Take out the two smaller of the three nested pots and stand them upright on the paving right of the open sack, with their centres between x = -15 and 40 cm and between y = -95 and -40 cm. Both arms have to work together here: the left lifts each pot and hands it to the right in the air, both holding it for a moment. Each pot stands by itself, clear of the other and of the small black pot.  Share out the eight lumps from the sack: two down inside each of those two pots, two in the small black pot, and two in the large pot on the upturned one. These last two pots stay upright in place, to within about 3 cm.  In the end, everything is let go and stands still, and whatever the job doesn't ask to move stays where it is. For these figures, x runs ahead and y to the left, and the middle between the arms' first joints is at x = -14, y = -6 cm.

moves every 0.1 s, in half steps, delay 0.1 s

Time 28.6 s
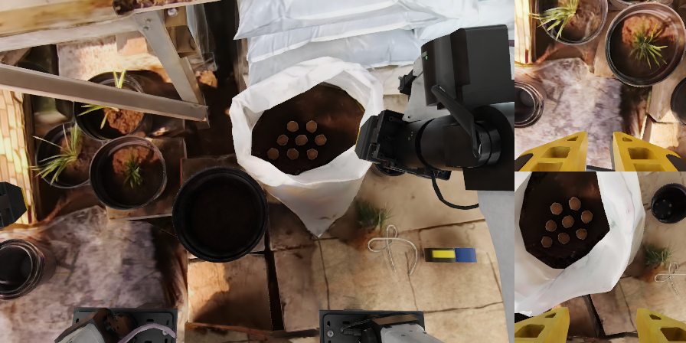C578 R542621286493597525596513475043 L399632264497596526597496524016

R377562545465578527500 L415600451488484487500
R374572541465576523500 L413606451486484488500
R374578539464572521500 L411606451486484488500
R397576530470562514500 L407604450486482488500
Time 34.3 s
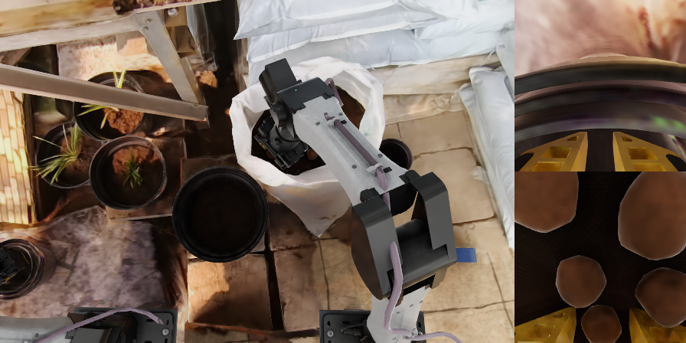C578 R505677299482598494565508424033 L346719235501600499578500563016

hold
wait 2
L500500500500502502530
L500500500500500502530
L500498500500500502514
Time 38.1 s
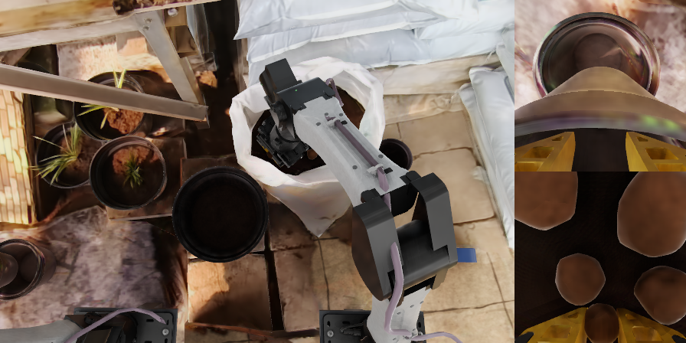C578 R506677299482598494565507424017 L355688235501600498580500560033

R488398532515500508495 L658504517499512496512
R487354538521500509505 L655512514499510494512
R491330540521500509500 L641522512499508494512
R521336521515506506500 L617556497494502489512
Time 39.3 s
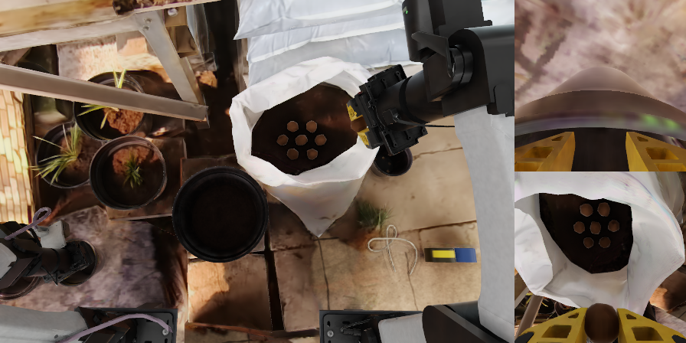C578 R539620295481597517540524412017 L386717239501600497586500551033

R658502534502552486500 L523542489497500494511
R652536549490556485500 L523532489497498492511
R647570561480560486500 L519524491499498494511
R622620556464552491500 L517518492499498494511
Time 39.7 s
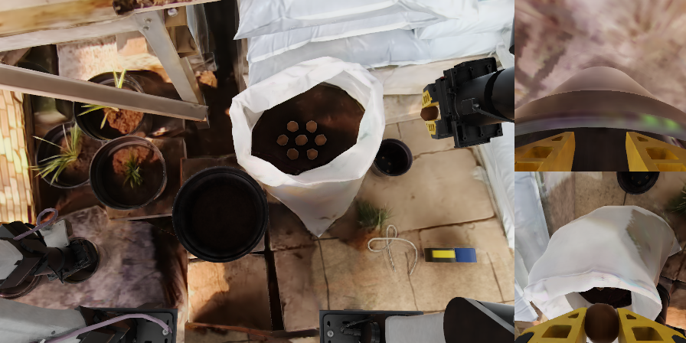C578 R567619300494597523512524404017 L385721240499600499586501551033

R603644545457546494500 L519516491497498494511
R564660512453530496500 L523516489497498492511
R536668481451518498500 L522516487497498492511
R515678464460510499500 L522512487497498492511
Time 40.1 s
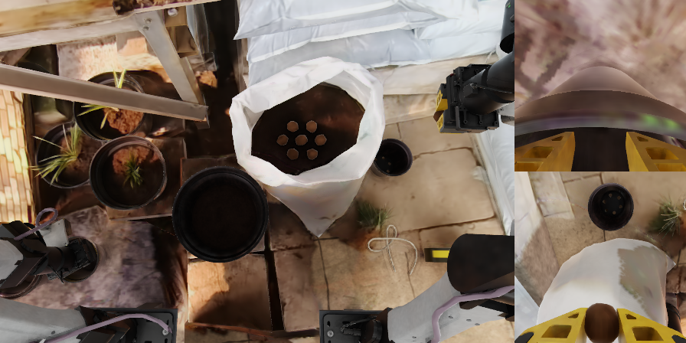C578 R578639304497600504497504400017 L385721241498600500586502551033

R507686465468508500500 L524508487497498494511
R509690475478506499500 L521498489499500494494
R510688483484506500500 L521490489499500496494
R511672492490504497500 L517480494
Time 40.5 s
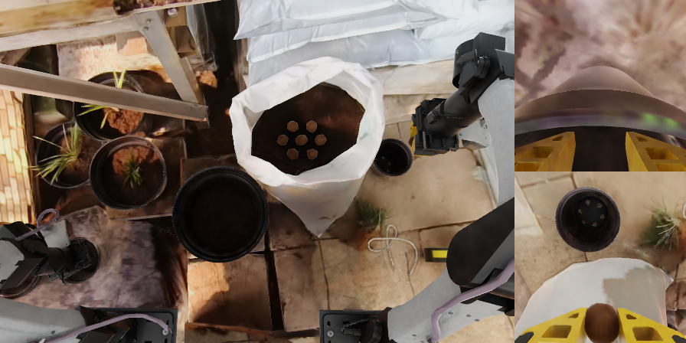C578 R578666302497600495495495400017 L386721240499600499586501551031

R512656496492504497500 L514470496
R512618502496504497500 L510464499502500500506
R513588504497504496500 L506460499504500501505
R512558502497504496500 L504456501
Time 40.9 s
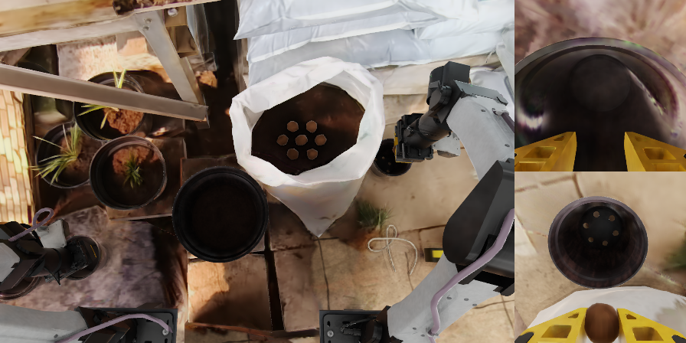C578 R579687305498600499495499400017 L386715240498600500586502551034

R512544498497504496500 L504452501504500501500
R509538491494504499500 L502438516506500503500
R508538485490504499500 L502424530507500505500
R508536485490504499500 L535434534504500499500
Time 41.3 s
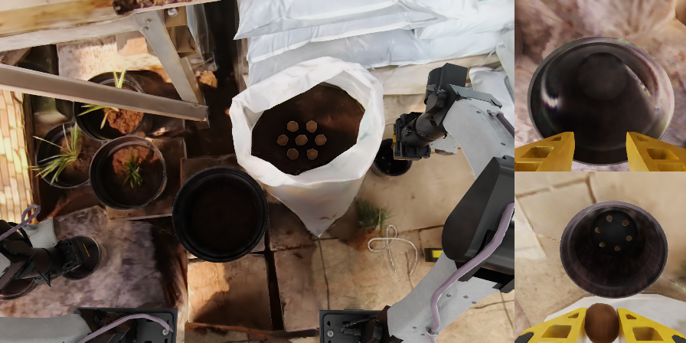C578 R580688307499600503495503400017 L387705241497600500586502551034

R508534485490504499500 L559450535499498496500
R508536485490504499500 L561470522497496492500
R508536485490504499500 L550482512497492492500
R506530487492504499500 L527492503497490496500
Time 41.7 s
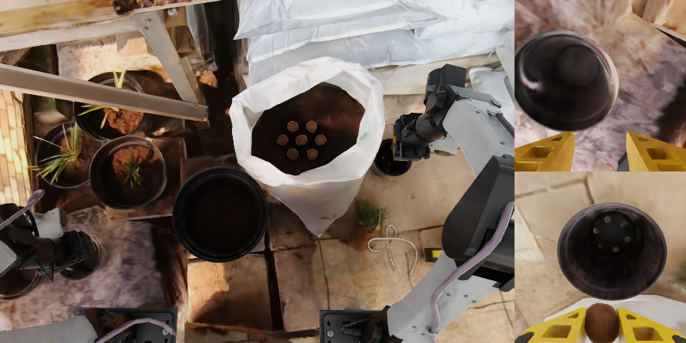C578 R580691306499600500494500400017 L395698245500600498587501549034

R505516493494504499500 L514498502500492498500
R504506497 L508500499
L508500497
L508500497
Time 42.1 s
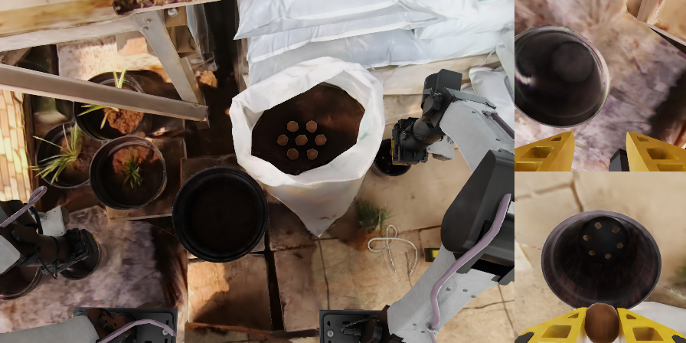C578 R580693305499600498493498400017 L396698246500600498586501551034

R500496502 L508500497
R501496504 L508500499
R501498504 L506500497
R501498506 L506502497
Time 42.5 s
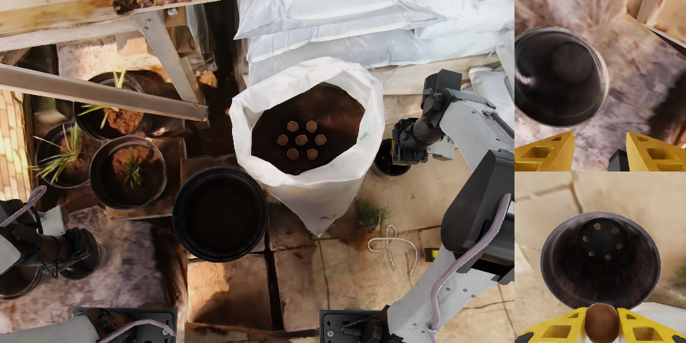C578 R581693305499600498492498400017 L396698246499600499586501552034

R501498504 L506502497
R501496504 L506502497
R501496504 L504502497
R501496504
hold
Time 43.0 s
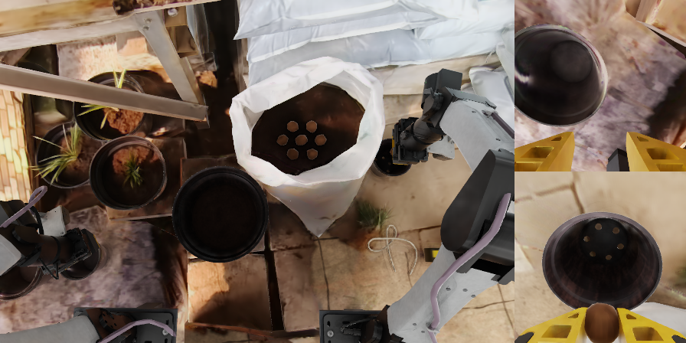C578 R581693305499600498492498400017 L396698246500600499586501552034

hold
hold
R502508498 L504512499497500496484
R505518493498498500500 L508526499493502495484
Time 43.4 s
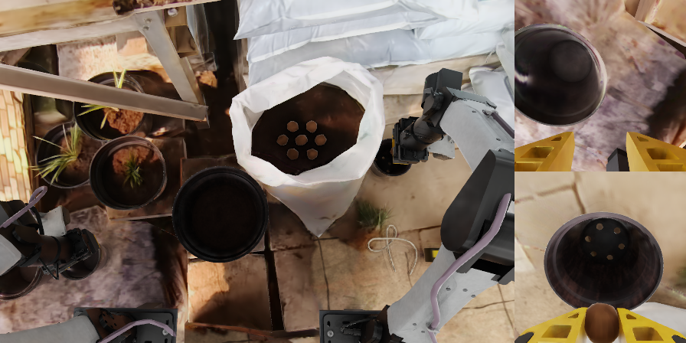C578 R581693305499600498492498400017 L397698246500600499586500552026

R508540487494498501500 L512550498489500491492
R510560481492498501500 L509570505487500490500
R506572481492498501500 L503572508491498493500
R499574480494496501500 L494566515
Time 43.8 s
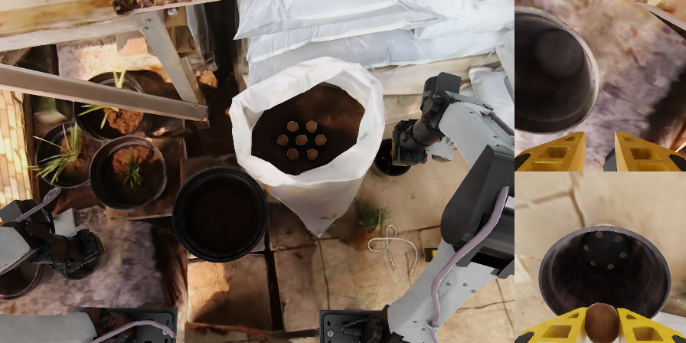C578 R583699305499600498491498400017 L400708244506599491586499551018

R496564482496496501500 L485552520504498503500
R496554484 L485546520505500505500
R498534488498496500500 L483530522507500505500
R499522492 L485518520505500505500
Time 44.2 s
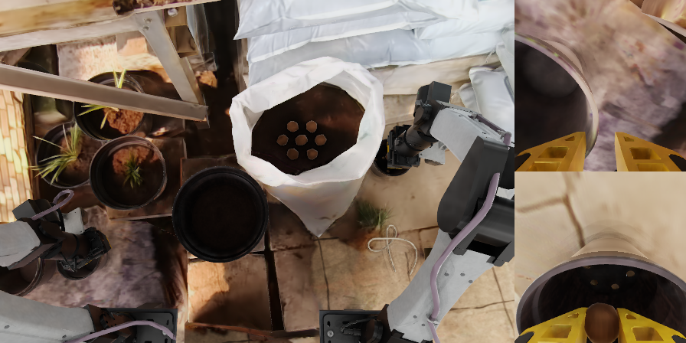C578 R583707306500600498491498400017 L398715246504600494586499551018

R499512490 L486510516
R498510486 L488508514
R496510486 L491508509
R496510486 L491508509
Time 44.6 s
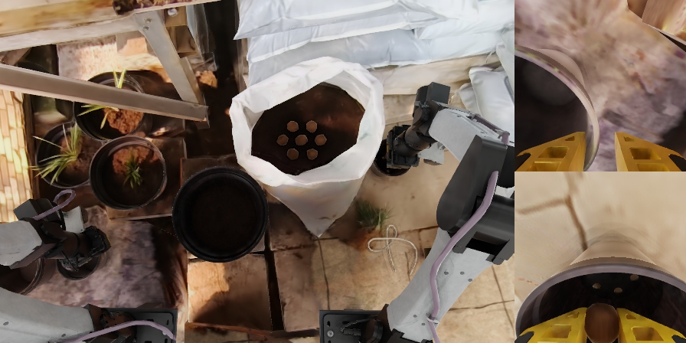C578 R583707306500600499491499400017 L398715247503600496586500551018

R496510486 L491508509
R496510486 L491508509
R496510486 L491506509
R498508488 L493502507
R499506494 L495500505500500502481
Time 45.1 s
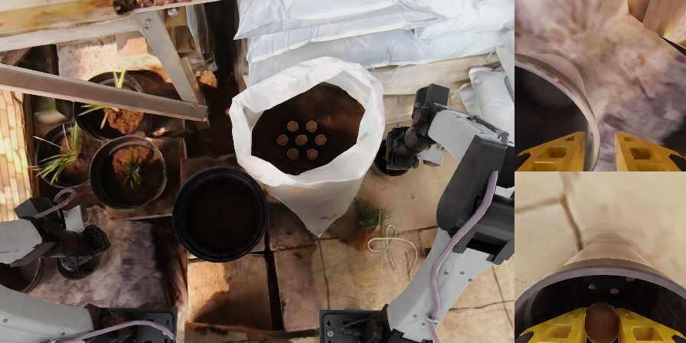C578 R583708305500600498492498400017 L397716248503600496586500551018

R499504496 L498500500500500500481
hold
hold
hold
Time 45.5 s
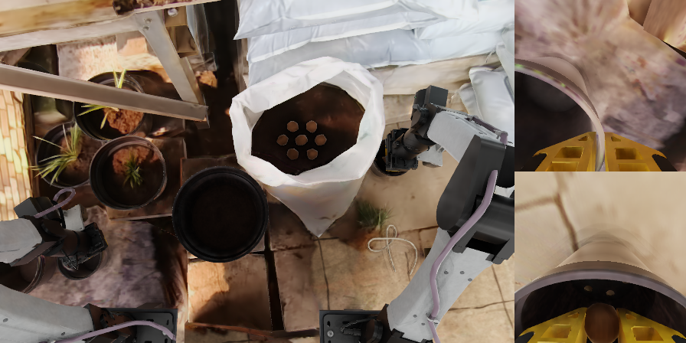C578 R583709304500600497493497400017 L397716248502600496586500551004

L493488507502500502497
L488476514505500505497
L484454518509500507497
L479432525511500509497
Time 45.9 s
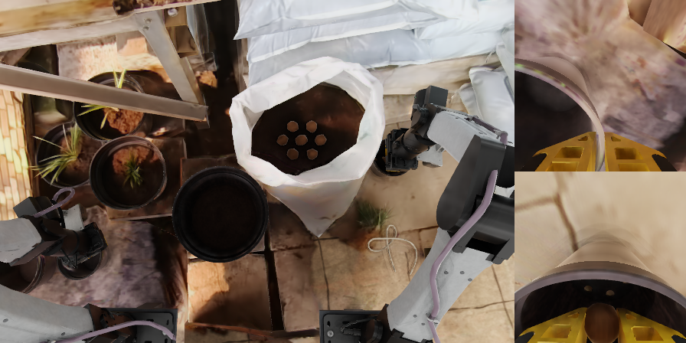C578 R583709304500600497493497400017 L396714249502600497586500551003

L489432511505500505497
L503442496498500498498
L505464491
L498478500
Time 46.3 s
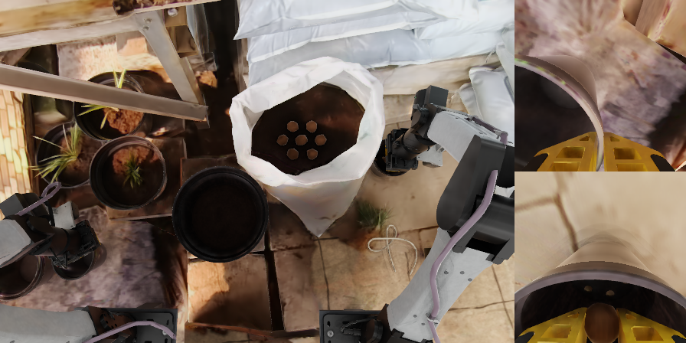C578 R583709304500600497493497400017 L397706248504600494586500552003

L493486507
L493486507
L493486507
L493486507
L493490507
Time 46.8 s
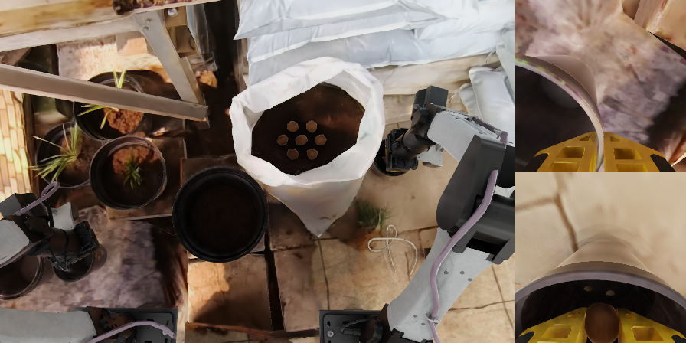C578 R583709304500600497493497400017 L396705249502600496586500552003

L496494503
hold
hold
hold
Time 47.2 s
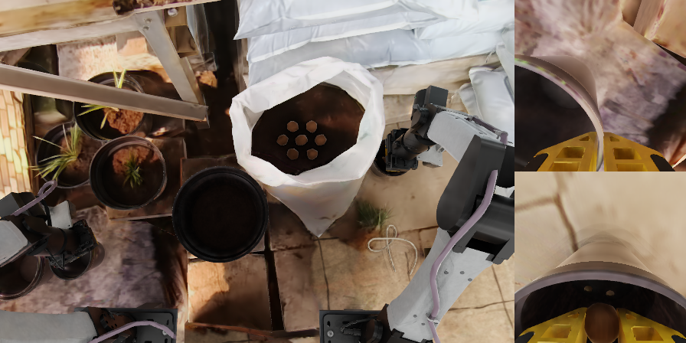C578 R583709304500600497493497400017 L396704249502600497586500552002

hold
hold
R501486506504500499514 L495488507502500502498
R503474510506500499510 L490476513505500505498
R505434520510500499500 L480440529511502511498
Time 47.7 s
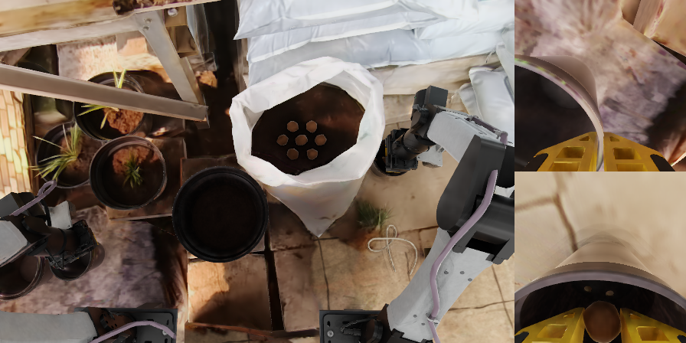C578 R583709304500600497493497400027 L396703249502600497586500552002

R508396529514500496500 L473412538516502514498
R509346535520494495506 L492378547518514516498
R512314545525490493506 L515360552518524516498
R499300510525458493500 L547356550514540514498
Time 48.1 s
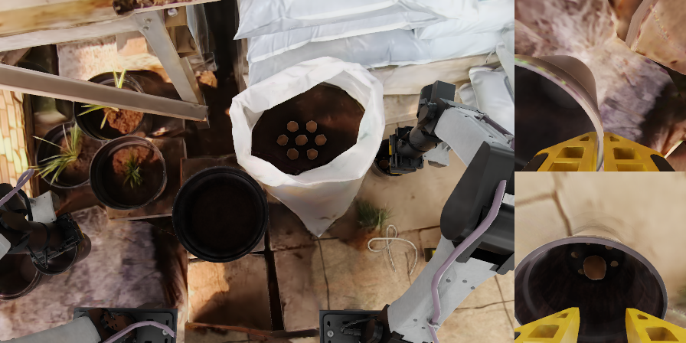C578 R582698303499600496493496400030 L395687254497600503587501549002

R488304469524426495500 L567358546512550515498
R476318439523394493500 L578362544510556517498
R470338425523374491500 L580364544513558519498
R468352428527364490500 L582366542513560520498
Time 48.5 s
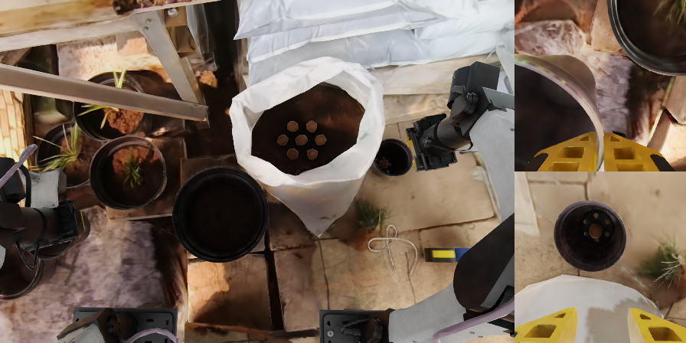C578 R581669297502600506526505404032 L409662260494599510597503523002

R467356432529358490500 L588370537511562521498
R459358435531354490500 L597376530511568521498
R449360434531352488500 L604382525511570521498
R425370433531350490500 L615394513511576521498
